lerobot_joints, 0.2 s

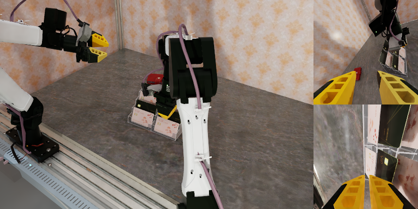R joints 41 128 111 -78 -7 -54, 301 -21 77, -15 3 -99, 98 8 -15, 7. L joints 23 63 39 -4 68 57, 307 245 242, 61 -76 -20, -74 -47 -48, 39. Camera -310 -408 617, 68 47 -57, 58 -82 0
{"right_j1.pos": 40.6, "right_j2.pos": 128.3, "right_j3.pos": 110.8, "right_j4.pos": -78.0, "right_j5.pos": -6.8, "right_j6.pos": -54.5, "right_grip.pos": 8, "left_j1.pos": 22.5, "left_j2.pos": 63.4, "left_j3.pos": 38.7, "left_j4.pos": -4.3, "left_j5.pos": 67.5, "left_j6.pos": 56.9, "left_grip.pos": 41}

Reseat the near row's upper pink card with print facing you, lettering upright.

{"right_j1.pos": 40.6, "right_j2.pos": 121.6, "right_j3.pos": 109.7, "right_j4.pos": -75.4, "right_j5.pos": -4.4, "right_j6.pos": -54.3, "right_grip.pos": 7, "left_j1.pos": 22.5, "left_j2.pos": 63.4, "left_j3.pos": 38.7, "left_j4.pos": -4.3, "left_j5.pos": 67.5, "left_j6.pos": 56.9, "left_grip.pos": 43}
